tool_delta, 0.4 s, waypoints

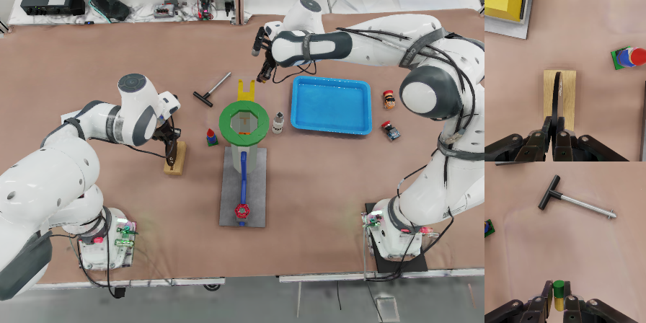R 57 960 731, -37 93 -3, 21 11 97, 13. L -283 959 456, 0 100 1, 100 0 -5, 6. Camera 1120, -2 93 37, 100 2 0

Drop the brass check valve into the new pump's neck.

R471462463510526471487 L493499508500498501494
